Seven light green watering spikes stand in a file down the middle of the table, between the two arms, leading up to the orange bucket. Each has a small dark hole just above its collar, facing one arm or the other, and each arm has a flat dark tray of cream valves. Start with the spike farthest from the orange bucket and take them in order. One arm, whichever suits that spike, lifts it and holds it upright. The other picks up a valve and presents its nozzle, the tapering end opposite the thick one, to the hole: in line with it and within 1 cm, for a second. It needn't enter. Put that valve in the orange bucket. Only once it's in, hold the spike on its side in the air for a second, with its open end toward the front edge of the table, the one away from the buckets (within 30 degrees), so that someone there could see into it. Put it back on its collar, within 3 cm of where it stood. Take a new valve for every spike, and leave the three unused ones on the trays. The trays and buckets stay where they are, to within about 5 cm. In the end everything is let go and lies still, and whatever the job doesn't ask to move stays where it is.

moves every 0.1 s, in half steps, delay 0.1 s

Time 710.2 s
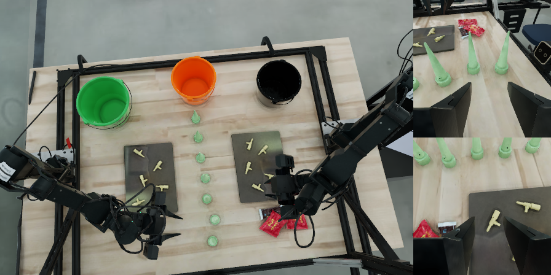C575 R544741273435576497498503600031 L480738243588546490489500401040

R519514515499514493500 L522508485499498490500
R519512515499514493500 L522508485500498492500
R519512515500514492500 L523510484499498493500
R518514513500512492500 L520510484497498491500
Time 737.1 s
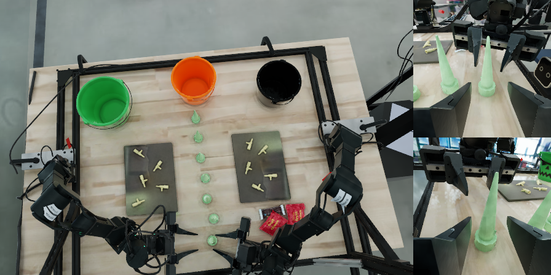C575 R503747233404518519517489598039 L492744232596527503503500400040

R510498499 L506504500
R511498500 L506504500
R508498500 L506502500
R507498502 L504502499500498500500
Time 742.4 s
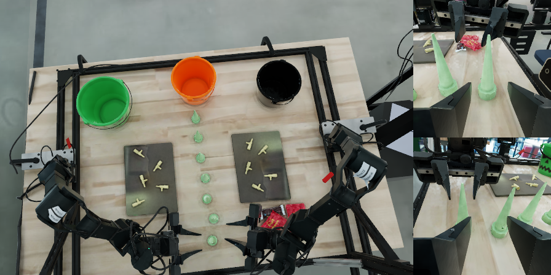C575 R513739244408537511507489599040 L494745232596527505505501400040

R563494578496492463500
R574504584494494462500
R585512588493494460500
R593522591493498460500
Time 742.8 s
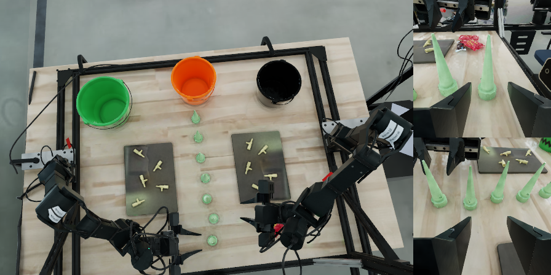C575 R528739260420560505500492600040 L494745232596527505505501400040

R599530588491500462500
R598534581493502463500
R592536572493502466500
R584534564493504469500
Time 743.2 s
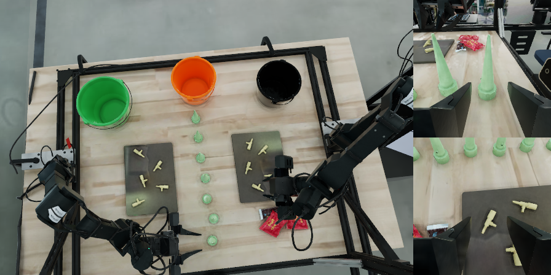C575 R547745277438578502500497600040 L494745232596527505505501400040

R572532550495504474500
R553522536496504481500
R533514521498502489500
R514506509
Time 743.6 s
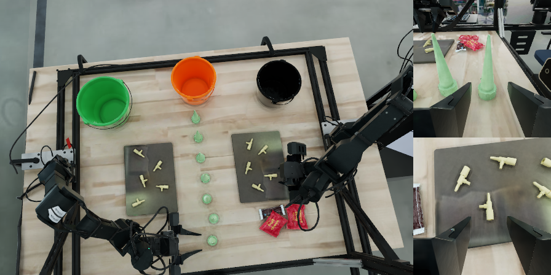C575 R558749285449586501502500600040 L494745232596527505505501400040

R503502503
hold
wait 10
R497504500500498500491 L508504500
R493510498500496500491 L517504501
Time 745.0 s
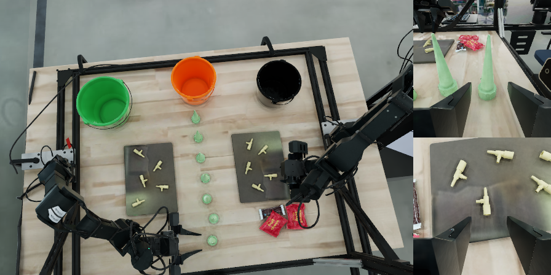C575 R558749285450586500503501600037 L495745232596527505505500400040

R492514500500496500494 L523506504
R490514498500494500500 L523506504
R492514500 L524506502
R490514501500496500500 L523506501
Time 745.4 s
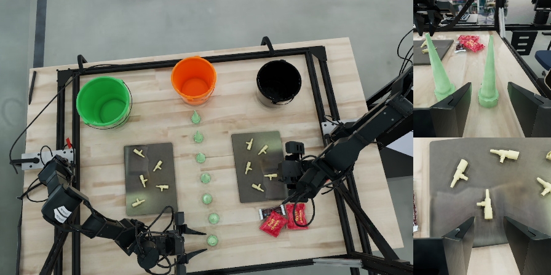C575 R557752285450586499499501600031 L499746232596527505505500400040

R490514501 L523506504
R491514503 L521506502
R493512501 L518506502
R493512498 L516504502
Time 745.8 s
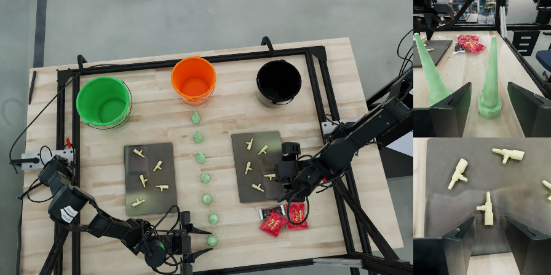C575 R555755285450586498498501600031 L503747233596527505505500400040

R496508498501502501469 L508502500500500500460
R497504500499500501469 L504502499500500500460
R499502501500500500482 L503502500500500500473
R500502503500502500493 L501502501500500500484
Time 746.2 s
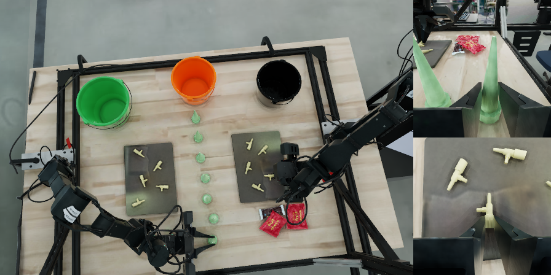C575 R554756285449586497498502600009 L505748233596527505505500400017

R501500501500500500493 L500502503501500501484
R500500500500500500493 L499502501501500501484
R500490500 L499492501
R499478499500498500493 L500482500
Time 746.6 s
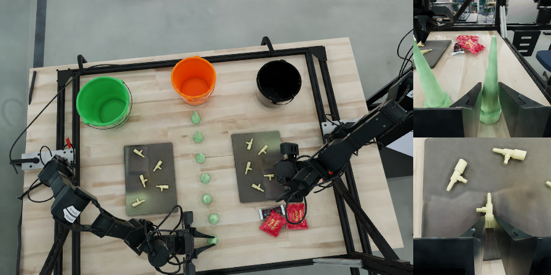C575 R554756285449586498498501600009 L504748233596527505505500400017

R493474493500492500493 L500474500
R488474487499486499493 L500472500
R484476485499482499493 L500472500
R484478485499482499493 L500474500
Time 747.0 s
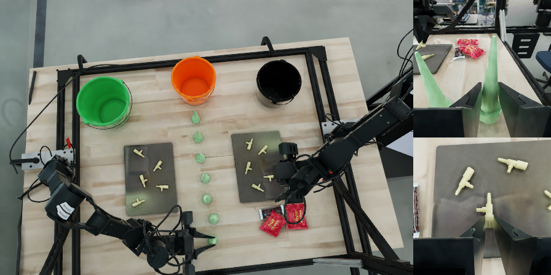C575 R553751283451587494490502600009 L504742233596527505505500400017

R482478484499482499493 L500474500
R482478484499482499493 L500474500
R484478485500482500493 L500472500
R485480487500482500493 L500472500
